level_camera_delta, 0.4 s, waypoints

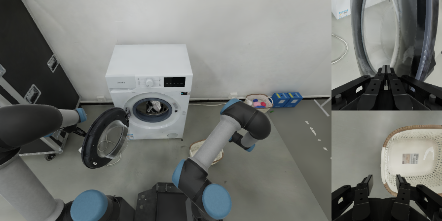R 532 1259 676, -6 100 -2, -95 -6 -30, 43. L -495 897 509, 55 84 -5, 73 -51 -47, 1. Camera 1530, 1 78 63, 100 -1 0

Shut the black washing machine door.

R500500500500500500499 L658498461516475508499
